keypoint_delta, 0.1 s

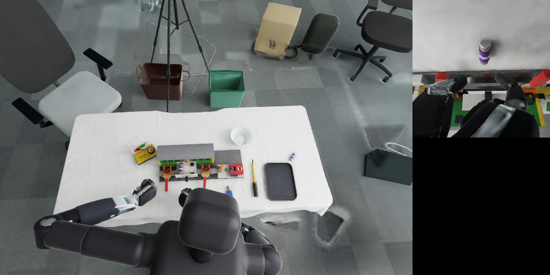R -64 1142 274, -1 74 67, -100 0 -1, 41, tips 17 11 127, 21 80 147, 6 39 86, -11 34 83, -29 33 81. L -251 1047 303, -11 57 81, 99 0 14, 0, tips -34 23 127, -30 57 142, -11 34 85, 6 36 82, 22 39 80. Camera 1197, 1 89 46, 100 -2 0

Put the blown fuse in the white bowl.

R494503498506500499497500500t500501500i500499500 L500500500500500500500500500t500500500i500500500r500500500
